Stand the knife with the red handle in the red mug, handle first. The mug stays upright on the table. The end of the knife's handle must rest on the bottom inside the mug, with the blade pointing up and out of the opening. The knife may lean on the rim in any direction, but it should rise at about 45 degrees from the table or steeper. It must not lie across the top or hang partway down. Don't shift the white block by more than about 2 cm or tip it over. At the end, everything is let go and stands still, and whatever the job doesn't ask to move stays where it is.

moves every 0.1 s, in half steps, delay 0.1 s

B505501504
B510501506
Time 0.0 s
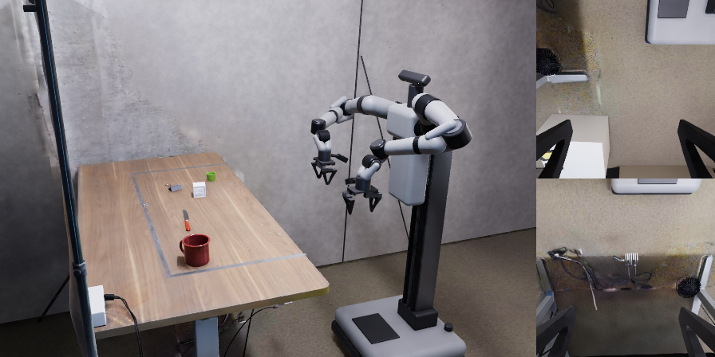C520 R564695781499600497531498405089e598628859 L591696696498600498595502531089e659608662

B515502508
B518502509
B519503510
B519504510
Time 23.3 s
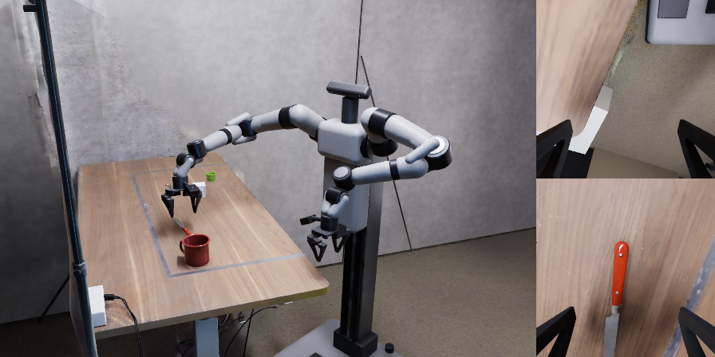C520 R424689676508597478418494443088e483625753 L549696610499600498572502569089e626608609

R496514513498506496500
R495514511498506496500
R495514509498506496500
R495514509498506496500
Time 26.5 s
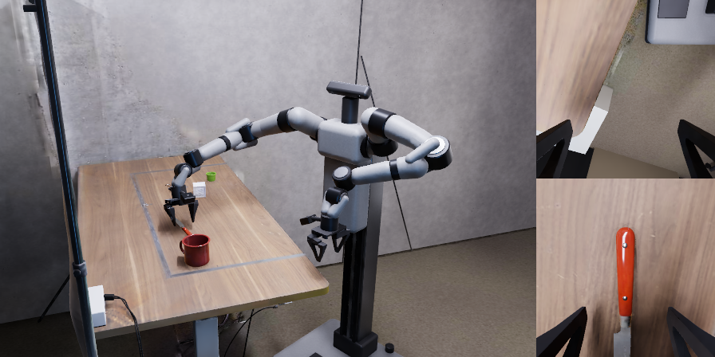C520 R423700680514595472413499451061e483630753 L549696610499600498572502569089e626608609

R499516504501500501490
R499514504
R499512501
R499512501
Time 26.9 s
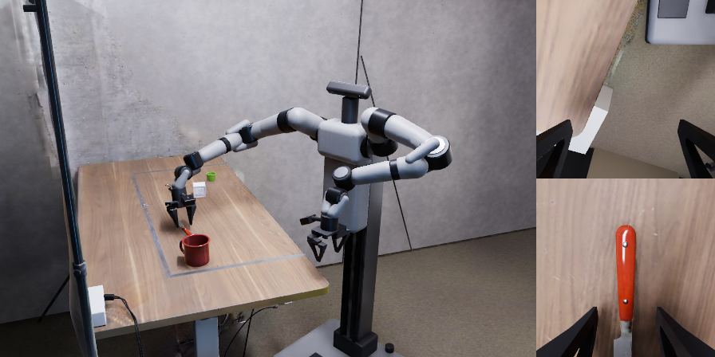C520 R423702681515595472413499451049e484632752 L549696610499600498572502569089e626608609

R499514501
R499514504
R500512503501500501481
R500512503501500501481
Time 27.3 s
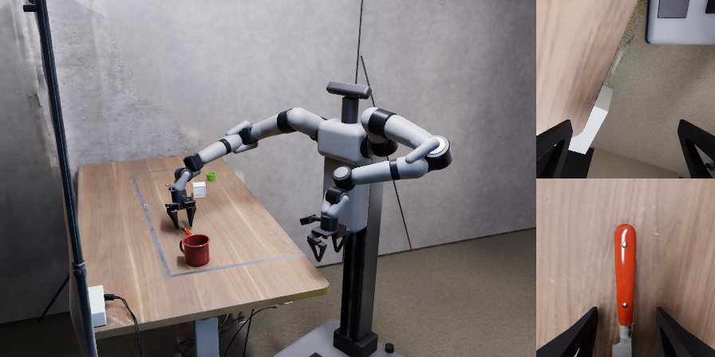C520 R423704680515595472413499451041e484633752 L549696610499600498572502569089e626608609

R497514503501500501490
R499514504
R499510504
R499508501
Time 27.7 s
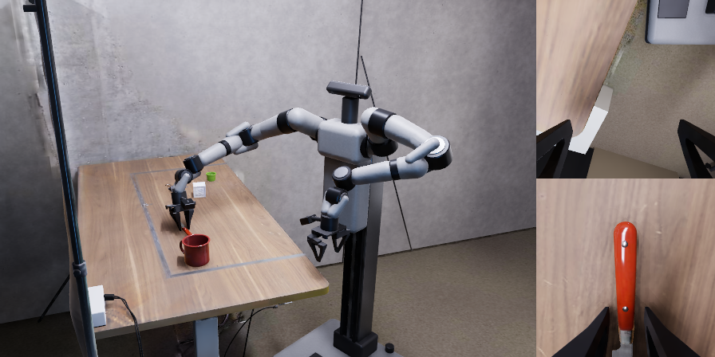C520 R423706681515595472412499452029e484634752 L549696610499600498572502569089e626608609

R499506501
R499504501
R497504503
R497504503
R497502503
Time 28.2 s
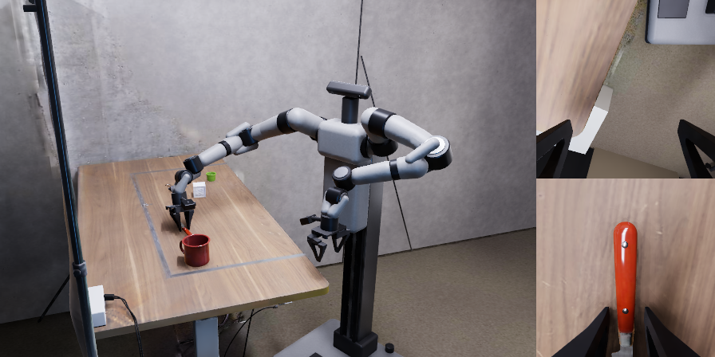C520 R423706680515595472413499451030e484634752 L549696610499600498572502569089e626608609

R497504503
R497504503
R500504503
R500504503503500500469
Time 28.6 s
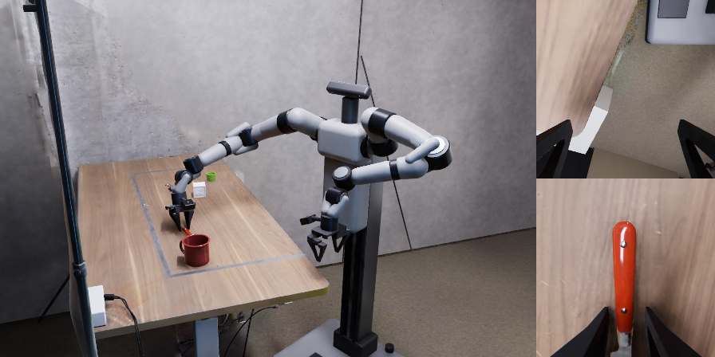C520 R423706680514595472413499451030e484634752 L549696610499600498572502569089e626608609

R500502503503500500469
R503500503500500500483
R507504501501500499487
R504500501500500500487
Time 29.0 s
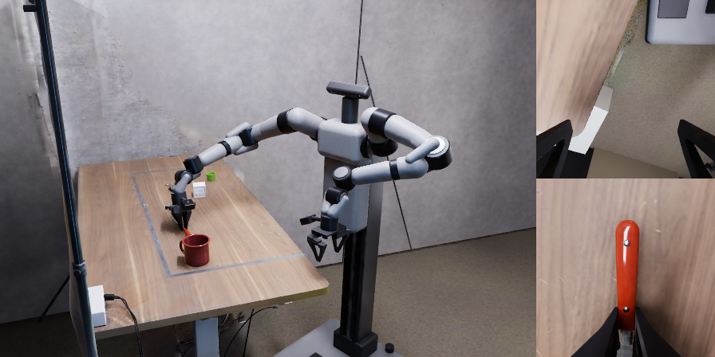C520 R423706681514595472413499451013e484634752 L549696610499600498572502569089e626608609

R506500500500500500487
R506500500
R506500500
R506500500
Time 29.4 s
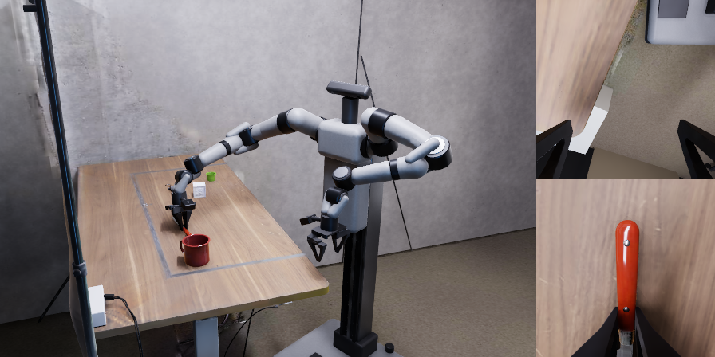C520 R423706681513595473413498451013e484634752 L549696610499600498572502569089e626608609

R504500498
hold
hold
R503482494502492504490
R504464490503486508490
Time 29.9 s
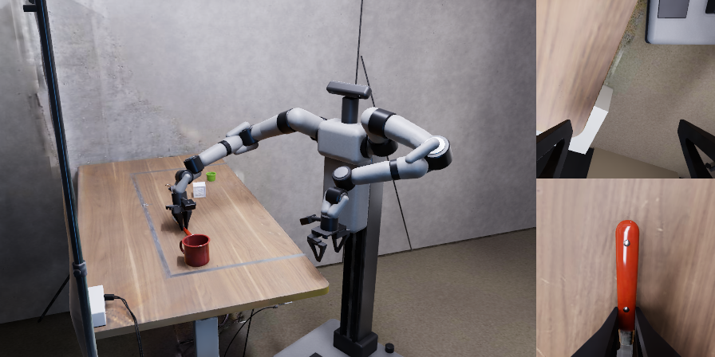C520 R424706681513595473413498450013e484633752 L549696610499600498572502569089e626608609

R499446477506476517490
R495432468508468524490
R496426452508464527490
R500432448509466525490
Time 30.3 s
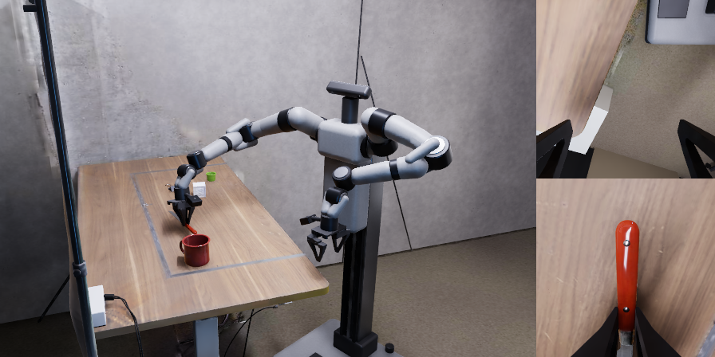C520 R425697676506598481425492434013e483629751 L549696610499600498572502569089e626608609

R502434439508466524490
R508434428506464525490
R506432423506464525490
R508432422508466524490
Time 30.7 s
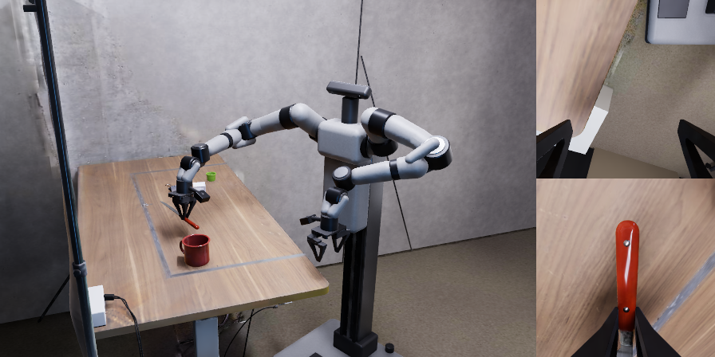C520 R427686664493599488444486418013e481627746 L549696610499600498572502569089e626608609

R507430416508466524490
R509432415508466524490
R509432412506466525490e492468438
R507434413508468524490e495462435
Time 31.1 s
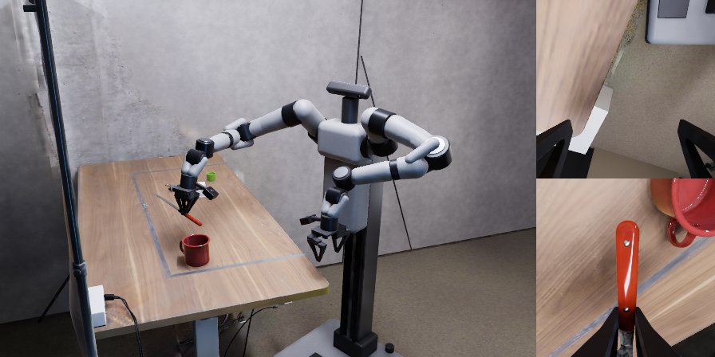C520 R430675648481598492468486406013e480625737 L549696610499600498572502569089e626608609

R499444434505470524490
R496460452502474521490
R494482478503482514490
R495492479505484513490e502478480
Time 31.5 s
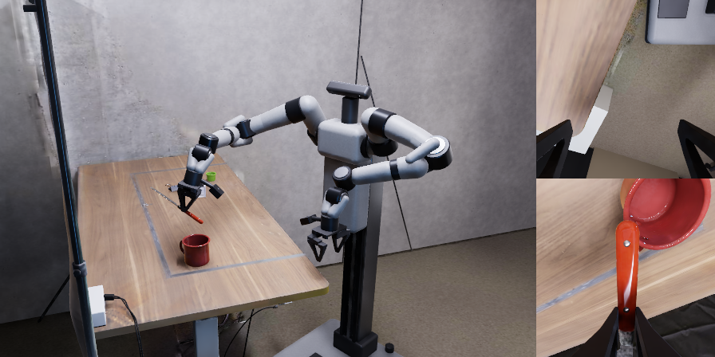C520 R431669638470595491490487401013e479621728 L549696610499600498572502569089e626608609

R498492473506480517490e502474477
R498480468503482517490
R495472465500484514490
R494482472503482514490
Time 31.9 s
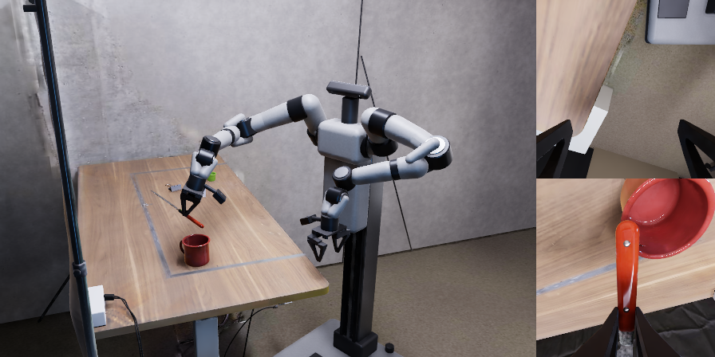C520 R432669633464593490502490400013e480619725 L549696610499600498572502569089e626608609

R496488475503482514490
R498488479500488511490
R497490480502490510490
R495492482502490510490e502484483
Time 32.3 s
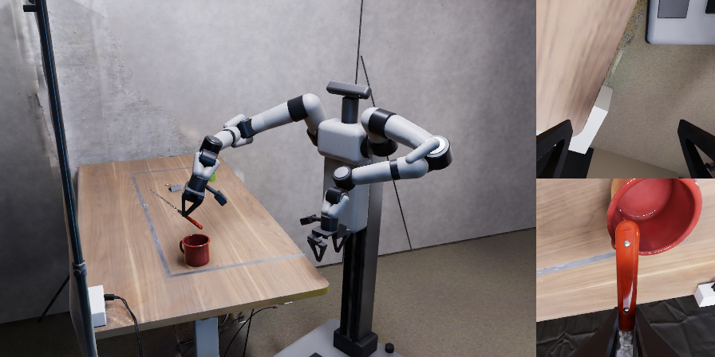C520 R433669629458590488512493401013e480619722 L549696610499600498572502569089e626608609

R498490479502488510490e504482482
R497486480502490510490
R494486480500492508490
R494488483500492508490
